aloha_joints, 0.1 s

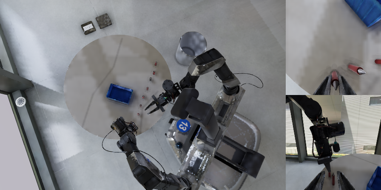R joints 54 104 -52 -52 7 -27, 332 74 585, 42 88 -23, 90 -43 -1, 21. L joints -22 97 -82 35 8 2, 383 215 478, 18 -11 -98, -34 -94 5, 11. Camera 313 165 1508, 9 -16 -98, -86 -51 0
[-0.377, 1.685, -1.428, 0.614, 0.134, 0.040, 0.12, 0.947, 1.809, -0.915, -0.907, 0.121, -0.475, 0.23]

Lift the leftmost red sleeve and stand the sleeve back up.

[-0.373, 1.694, -1.413, 0.599, 0.133, 0.042, 0.00, 0.947, 1.809, -0.915, -0.907, 0.121, -0.475, 0.22]
